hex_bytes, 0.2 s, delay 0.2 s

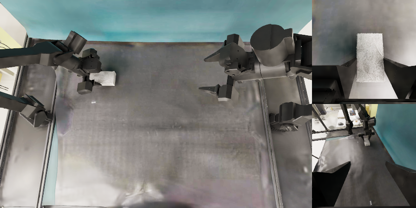R 129 503 242, -76 63 18, 23 0 97, 86. L -257 769 357, 47 88 0, -3 1 -100, 51. Camera 791, -2 96 30, 100 2 0

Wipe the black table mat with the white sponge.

8008008008008008000007F589E8047EC82D7FB7D1
